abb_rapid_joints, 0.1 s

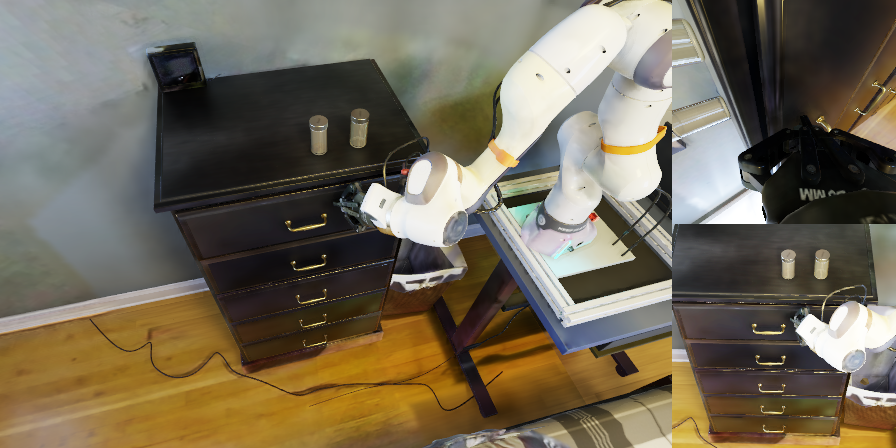R joints 2 10 2 -129 -89 129 57, 610 -108 -76, 44 -74 -50, -2 55 -83, 0. Camera 785 508 658, -16 -59 -79, -97 24 2
MoveAbsJ [2.2,10.2,1.9,-129.3,-89.5,129.3,57.1], vmax, fine, tool0;
g_MoveTo 0.0;

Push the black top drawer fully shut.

MoveAbsJ [1.2,9.2,1.0,-130.0,-90.2,129.7,57.1], vmax, fine, tool0;
